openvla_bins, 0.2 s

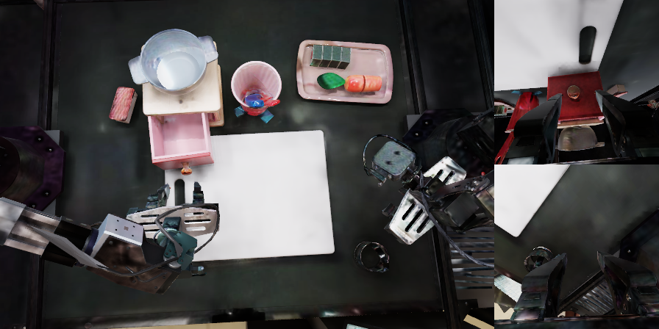R 278 70 592, -5 11 99, 66 -74 11, 43. L -127 47 615, -6 -40 91, -100 6 -5, 44. Camera 699, 1 -17 -99

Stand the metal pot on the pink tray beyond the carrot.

129 151 122 136 128 150 176 92 134 126 110 121 162 255
